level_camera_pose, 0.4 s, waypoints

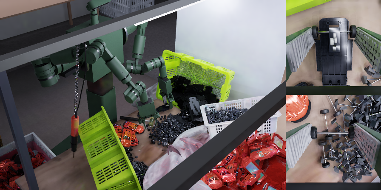R 48 1219 1460, 17 96 22, 95 -22 22, 58. L 168 1257 1720, 17 99 3, 51 -6 -86, 59. Camera 1292, 0 56 83, 100 0 0
R512805615517596522595478522058 L542814680517599503551494414059

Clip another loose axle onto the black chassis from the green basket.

R512805615517596522595478522048 L539815682509599506574497433044
